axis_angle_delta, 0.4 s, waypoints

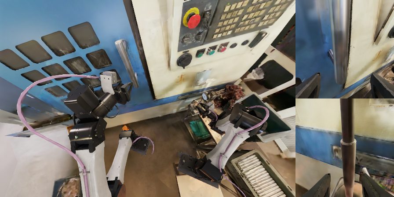R 409 -176 111, 56 82 -15, 82 -57 -3, 36. L 228 231 551, 95 -6 -32, -2 -99 13, 59. Camera 55 -6 890, 35 29 -89, 33 -93 -17

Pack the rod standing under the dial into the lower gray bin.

right position: 0.5 0.0 -0.2; rotation: -0.49 0.04 -0.87 2.4; gripper: 3.6
left rotation: -0.32 -0.15 -0.94 0.1; gripper: 6.0
